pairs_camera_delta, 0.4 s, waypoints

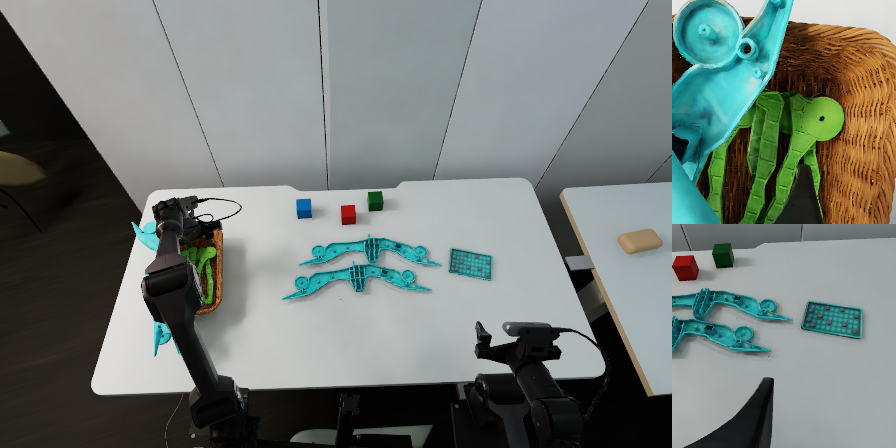R 364 226 831, -1 -40 91, 100 2 1, 100. L -404 48 1136, 1 37 93, 97 -23 8, 57. Camera 1095, -2 -56 -83

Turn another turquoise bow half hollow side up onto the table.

R: position x=+0 y=+0 z=+0 | L: position x=-99 y=+21 z=-34 rotation rx=+0.1 ry=-12.5 rz=-18.2 grip=+1
